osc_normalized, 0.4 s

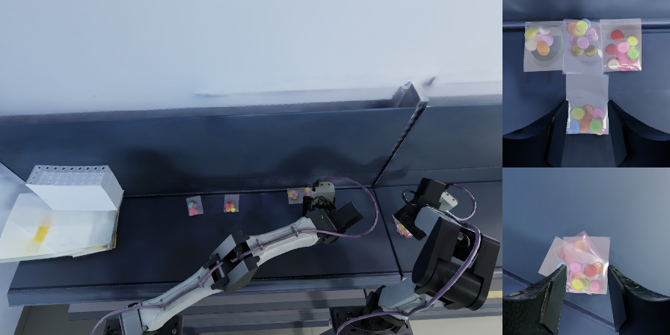R 264 -510 30, 29 -51 -81, -87 -49 0, 47. L 330 -209 23, 80 -3 -59, -3 -100 1, 45. Camera -89 15 914, 57 -2 -82, -5 -100 -1

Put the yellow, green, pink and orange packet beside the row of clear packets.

[0.000, 0.000, 0.000, 0.000, 0.000, 0.000, 0.22, 0.003, 0.003, -0.006, 0.003, 0.007, -0.003, -0.45]
